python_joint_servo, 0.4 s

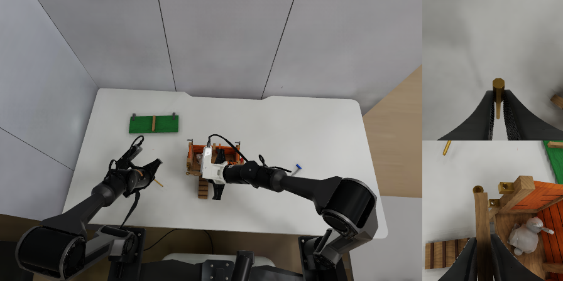R joints 52 102 -51 75 11 -110, 226 62 126, 21 64 -74, 97 -5 23, 11. L joints -10 73 -22 -6 23 -51, 217 259 89, 31 -11 -95, 67 -68 30, 8. Camera -32 36 968, 42 1 -91, 4 -100 1
right.servo_j([0.901, 1.778, -0.893, 1.302, 0.192, -1.925])
right.gripper.move(0.011)
left.servo_j([-0.172, 1.276, -0.384, -0.105, 0.395, -0.896])
left.gripper.move(0.008)

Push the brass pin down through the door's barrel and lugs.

right.gripper.move(0.000)
left.servo_j([-0.276, 1.035, -0.198, 0.147, 0.184, -0.996])
left.gripper.move(0.001)
